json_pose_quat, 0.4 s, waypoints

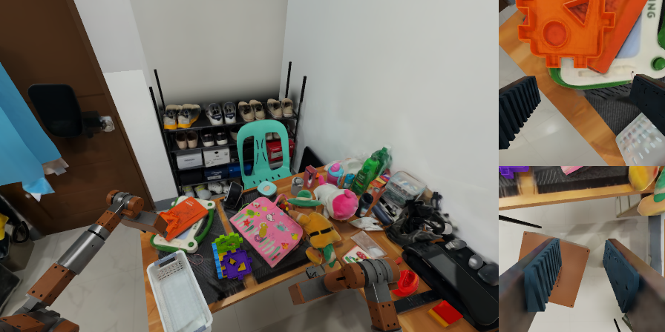R 340 -189 182, 28 8 -96, 27 -96 0, 35. L 589 354 114, 25 -8 -97, -27 -96 1, 79. Base. Camera 58 -1 920, 75 -2 -66, -1 -100 1
{"right": {"position": [0.340, -0.189, 0.182], "rotation": [0.019, -0.981, -0.133, -0.143], "gripper": 0.035}, "left": {"position": [0.589, 0.354, 0.114], "rotation": [0.024, 0.982, -0.135, 0.128], "gripper": 0.079}, "base": [0.000, 0.000, 0.000]}

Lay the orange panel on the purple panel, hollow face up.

{"right": {"position": [0.339, -0.189, 0.181]}, "left": {"position": [0.592, 0.373, 0.082], "rotation": [0.025, 0.980, -0.154, 0.124], "gripper": 0.080}}
